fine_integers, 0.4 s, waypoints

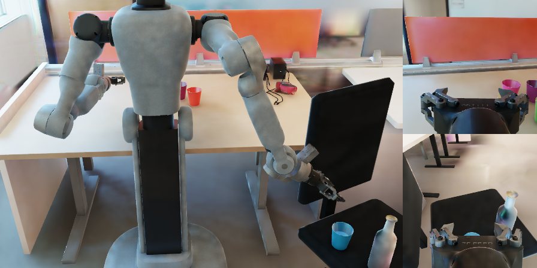R -335 -633 51, 15 -79 -60, -99 -15 -6, 81. L 430 227 205, 96 -13 -23, -14 -99 -2, 102. Camera -1460 -90 919, 87 -5 -48, -6 -100 0
-33525,-63289,5053,18015,-15971,9532,8135,42962,22749,20488,24015,-1892,19011,10180

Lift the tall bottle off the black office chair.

-42258,-71352,3796,15222,-17246,7974,8043,42962,22749,20488,24015,-1892,19011,10180
